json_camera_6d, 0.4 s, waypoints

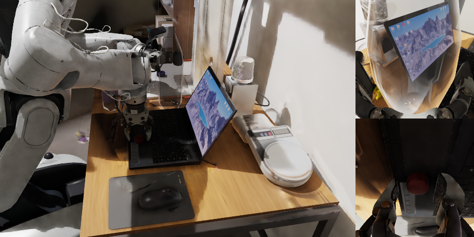R -133 65 994, -1 84 55, 99 -8 14, 53. L -19 -205 1121, 77 36 -52, -63 40 -66, 121. Camera 624, 3 -84 -54
{"right": {"position": [-0.133, 0.065, 0.994], "rotation": [-0.161, -0.540, 0.826, 0.987, -0.082, 0.139], "gripper": 0.053}, "left": {"position": [-0.019, -0.205, 1.121], "rotation": [0.031, -0.840, -0.542, -0.633, 0.404, -0.661], "gripper": 0.121}}

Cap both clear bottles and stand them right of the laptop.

{"right": {"position": [-0.132, 0.064, 0.994], "rotation": [-0.161, -0.539, 0.827, 0.987, -0.085, 0.136], "gripper": 0.046}, "left": {"position": [-0.018, -0.206, 1.120], "rotation": [0.029, -0.840, -0.542, -0.626, 0.407, -0.665], "gripper": 0.114}}
